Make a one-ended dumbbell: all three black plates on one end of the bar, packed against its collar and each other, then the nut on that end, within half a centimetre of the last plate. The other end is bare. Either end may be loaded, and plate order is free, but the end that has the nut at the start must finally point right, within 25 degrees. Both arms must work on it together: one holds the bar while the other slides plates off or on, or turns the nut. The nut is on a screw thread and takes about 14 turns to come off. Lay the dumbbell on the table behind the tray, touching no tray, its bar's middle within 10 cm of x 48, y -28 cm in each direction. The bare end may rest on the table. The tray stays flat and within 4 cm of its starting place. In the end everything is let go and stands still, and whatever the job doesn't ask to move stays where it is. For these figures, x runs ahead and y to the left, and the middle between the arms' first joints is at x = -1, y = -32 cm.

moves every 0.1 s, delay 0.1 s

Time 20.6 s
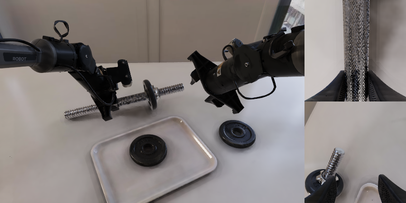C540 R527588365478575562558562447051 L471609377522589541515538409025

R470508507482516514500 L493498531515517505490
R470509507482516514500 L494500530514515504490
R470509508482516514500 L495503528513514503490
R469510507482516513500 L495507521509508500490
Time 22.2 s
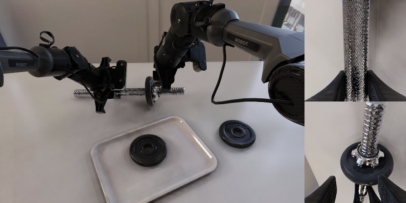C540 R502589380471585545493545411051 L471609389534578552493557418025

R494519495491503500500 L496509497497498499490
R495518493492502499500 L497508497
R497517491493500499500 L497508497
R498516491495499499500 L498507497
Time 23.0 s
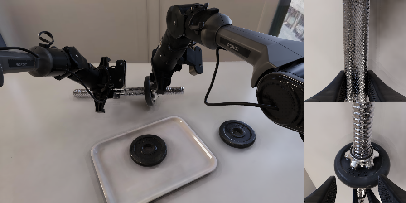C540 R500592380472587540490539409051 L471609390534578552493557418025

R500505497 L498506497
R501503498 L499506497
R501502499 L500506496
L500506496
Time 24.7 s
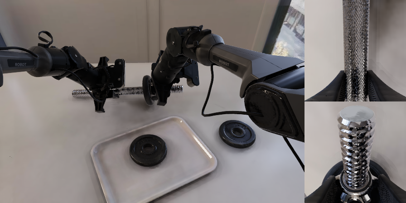C540 R500607387470586540495541409051 L470609390533579552496557418025

R506510508 L499499501
R503502495 L501499501
R497489483
R492476475503500501500
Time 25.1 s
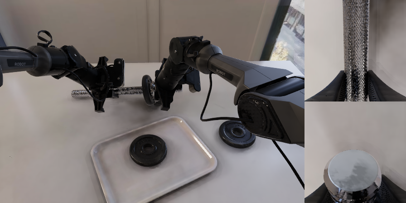C540 R503612386472588539494539408051 L470609390534579551496556417025

R492476481503500501500
R489475484
R488474489
R492481506 L502499501
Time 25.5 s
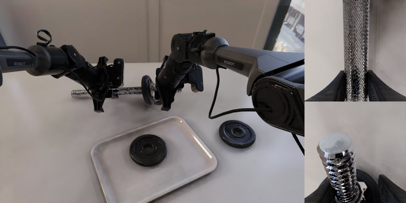C540 R503606382471587540493540409051 L470609390534579551496555417025

R495489523
R496493523
R500508520
R504520519 L502499500
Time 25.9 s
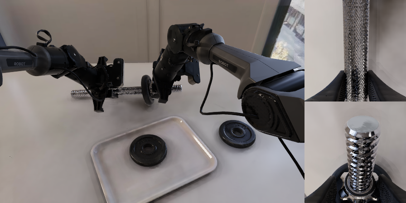C540 R501604386471587539496539408050 L470609390533579551496555417025

R505519511503501501500
R504513501503502501500
R500493487503501502500
R494475478504501502500
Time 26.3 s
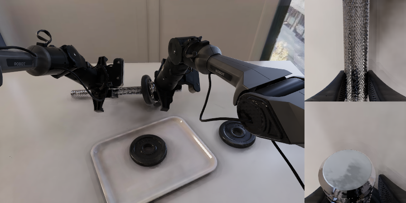C540 R503612386472588539495539408050 L470609390533579551496555417025

R492477480
R489476483
R489476489
R493482506
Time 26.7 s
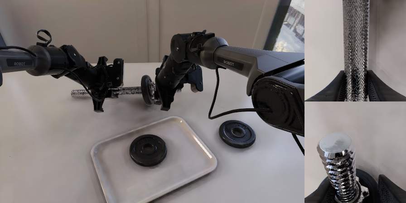C540 R502605382471587541492540409051 L470609390533579551496556417025

R496489522
R496492522
R499507520
R505520519
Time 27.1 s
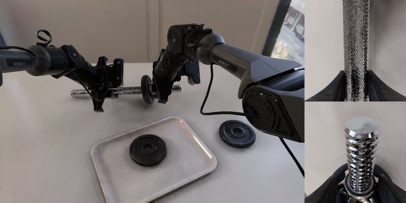C540 R501604386471587539495539408051 L470609390533579551496556417025

R505518511
R504512501503501501500
R499493487503501501500
R494476477504500502500
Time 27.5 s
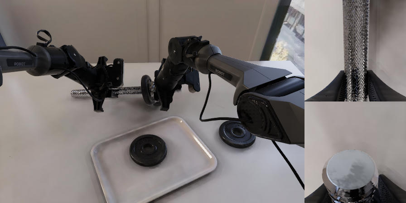C540 R503612386472588539494539408050 L469609390533579551496556417025

R493477480503500502500
R490476484
R489476489
R493482506
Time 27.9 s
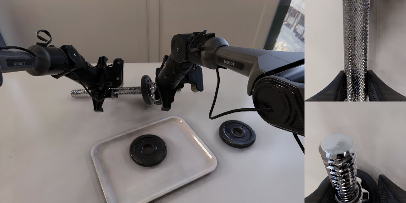C540 R503606382471587541493541409051 L469609390533579551495556417025

R495489523
R496492523
R499507520
R504519518
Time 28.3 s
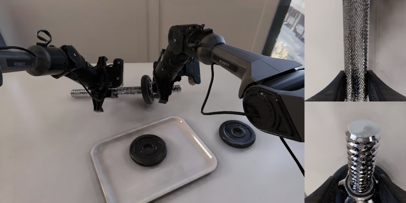C540 R501605386471587539495540408050 L469609391533579552495556417025

R504518511
R503512501
R498494486503501501500
R493477476503501501500
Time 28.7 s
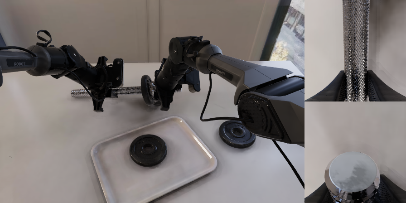C540 R503612386471587539494539408050 L469609391533579552495556417025

R493476481
R489476483
R489476488
R493482506
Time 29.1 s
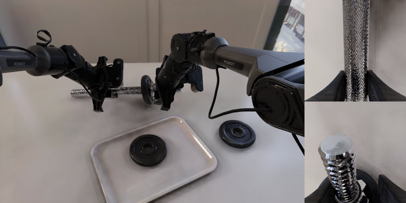C540 R503606382471587541492540409051 L469609391533579552495556417025

R496489523
R497493522
R500507520
R505520519
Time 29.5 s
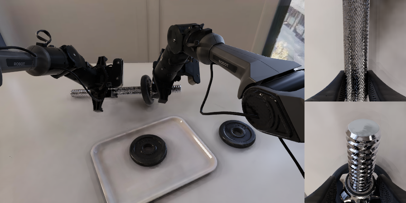C540 R501604386471587539495539408051 L469609391533579552495556417025

R505518511
R505512501503501501500
R500493486503501502500
R494476477504500502500
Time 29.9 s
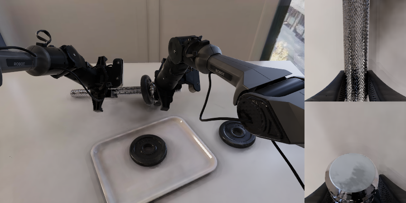C540 R503612386472588539494539408050 L469609391533579552495556417025

R493476480503500501500
R491476484
R491475489
R494483506
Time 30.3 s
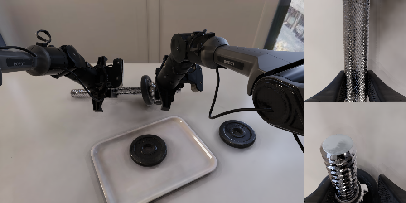C540 R502605381471587541493540409051 L469609391533579552495556417025

R498490524
R499494523
R502508520
R508520519
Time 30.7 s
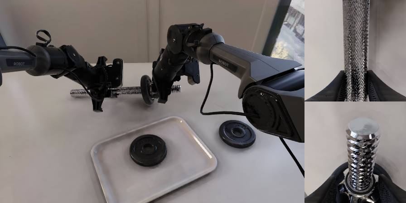C540 R501604386471587539495540408051 L469609391533579552495556417025

R508519511
R506513501503501501500
R500494486503501502500
R494476477504500502500
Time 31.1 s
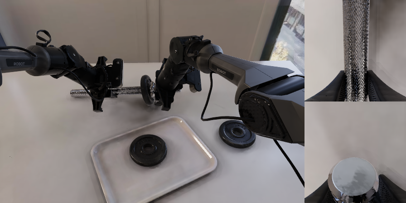C540 R504612385472588539495539408050 L469609391533579552495556417025

R493475482503500502500
R490473487503500502500
R490474489
R495482507
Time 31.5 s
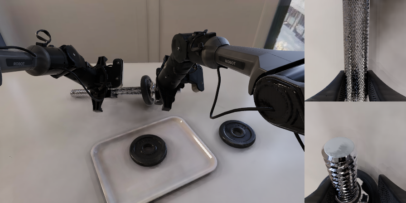C540 R502605381471587541494541409051 L469609390533579551495556417025

R500490524
R500494524
R502508520
R507521519
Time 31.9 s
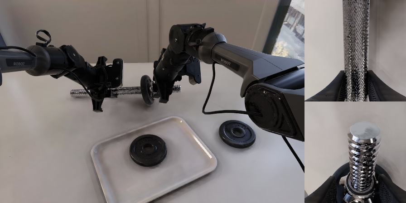C540 R501604386470587540495540408050 L469609391533579552495556417025

R507520511
R506513500
R502496489503501501500
R497482485504501501500
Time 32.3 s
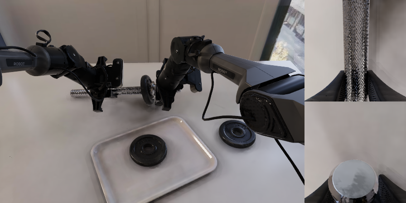C540 R504612386472588538495538408050 L469609391533579552495556417025

R493477485504500501500
R493478488503500502500
R493479493
R494482497
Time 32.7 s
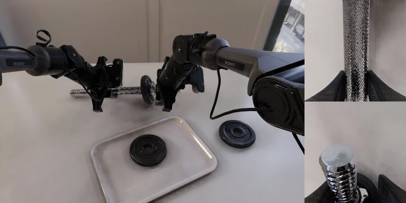C540 R503607382471587540494540409051 L469609391533579551495556417025

R495483500
R496483501
R496483502
R497484503
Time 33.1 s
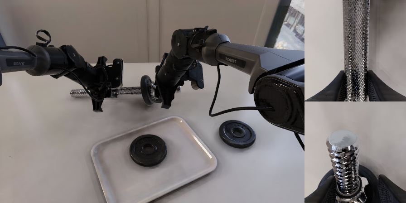C540 R502604382470587539494539408051 L469609391533579551495556417025

R497485504
R497489503
R498493502
R499497501
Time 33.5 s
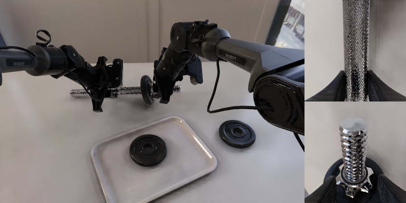C540 R501601382470586540494540409051 L469609391533579551495556417025

R500497501
R500497501
R500497501
R500498501
R500498501
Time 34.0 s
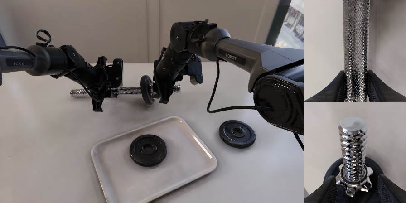C540 R501601382470586540494540409051 L469609391533579552495556417025

R500498501
R500498501
R500498501
hold
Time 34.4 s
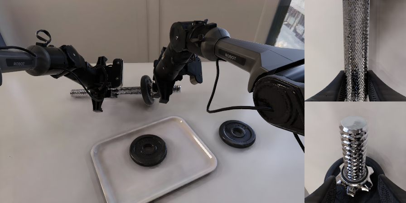C540 R501600382470586541494541409051 L469609391533579552495556417025

hold
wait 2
R498507505
R496514510
R500523520
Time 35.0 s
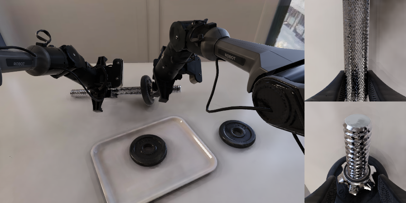C540 R500600384469586542494542409051 L469609391533579552495556417025

R505530527
R507523522
R508516508
R504509495
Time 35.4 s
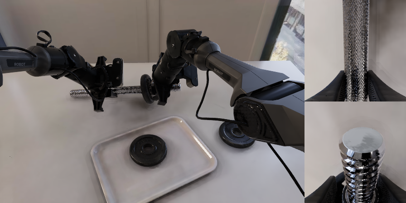C540 R501609389471587539494539408051 L469609391532579553497556417025

R499494482
R493481473503500501500
R491473475
R488474479
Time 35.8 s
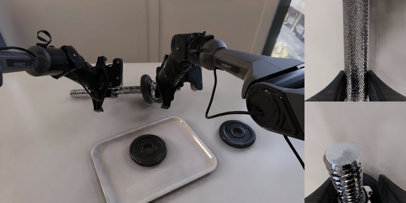C540 R503605384471586543492542410051 L469609391533579552497556417025

R491488499
R498500519
R504504521
R511519519
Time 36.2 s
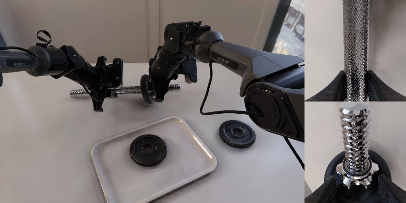C540 R498601386470586542494542409051 L469609391533579552497556417025

R513529519
R511527512
R508519501
R501499485
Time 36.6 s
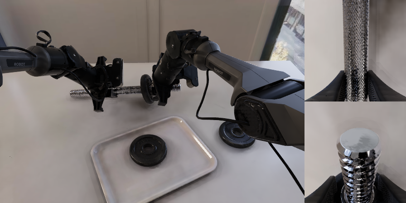C540 R502610388472588539494540408051 L469609391533579552497556417025

R494482474
R492474475
R488474479
R492487500
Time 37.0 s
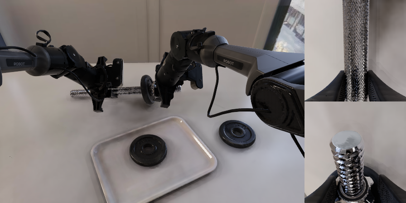C540 R501603383471586543492542410051 L469609390533579551496556417025

R498498519
R503504520
R510520518
R512530521
